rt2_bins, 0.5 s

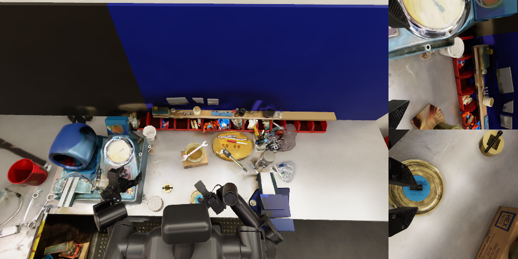R 250 -82 102, 26 20 -94, 65 -76 2, 33. L 371 325 266, 77 -23 -59, -27 -96 3, 103. Camera 61 -39 1402, 45 2 -89, 2 -100 -1

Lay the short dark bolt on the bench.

0 120 138 127 124 139 138 176 128 128 128 128 128 128 0
